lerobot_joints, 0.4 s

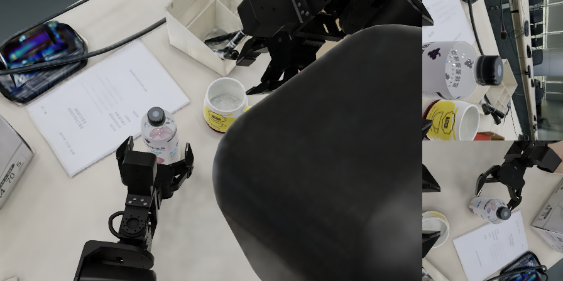R joints 1 -42 13 -140 24 64 77, 379 -198 268, 30 46 -84, 92 -37 12, 48. L joints -7 22 -50 -82 20 -3 -2, 445 -48 108, 68 -69 -27, -71 -70 -1, 100. Camera 73 119 944, 34 -26 -90, -61 -79 0
{"right_j1.pos": 1.5, "right_j2.pos": -41.9, "right_j3.pos": 12.7, "right_j4.pos": -139.6, "right_j5.pos": 23.8, "right_j6.pos": 64.2, "right_j7.pos": 77.2, "right_grip.pos": 44, "left_j1.pos": -6.6, "left_j2.pos": 21.5, "left_j3.pos": -49.6, "left_j4.pos": -81.8, "left_j5.pos": 19.7, "left_j6.pos": -2.9, "left_j7.pos": -1.5, "left_grip.pos": 93}

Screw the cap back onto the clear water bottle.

{"right_j1.pos": 1.5, "right_j2.pos": -41.9, "right_j3.pos": 12.7, "right_j4.pos": -139.6, "right_j5.pos": 23.8, "right_j6.pos": 64.2, "right_j7.pos": 77.2, "right_grip.pos": 45, "left_j1.pos": 0.5, "left_j2.pos": 31.3, "left_j3.pos": -48.0, "left_j4.pos": -95.0, "left_j5.pos": 21.7, "left_j6.pos": -1.8, "left_j7.pos": 0.7, "left_grip.pos": 100}
